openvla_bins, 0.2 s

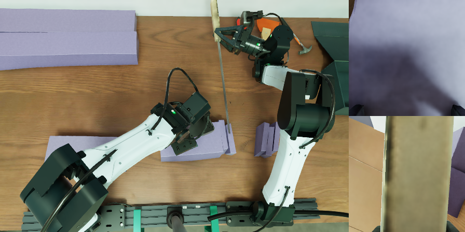R 143 -268 749, -93 -35 6, 7 -3 100, 31. L 27 70 729, 15 23 96, 39 88 -27, 51. Camera 785, 4 -32 -95

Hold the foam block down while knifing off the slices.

128 128 129 128 128 129 0 128 128 128 128 128 128 129
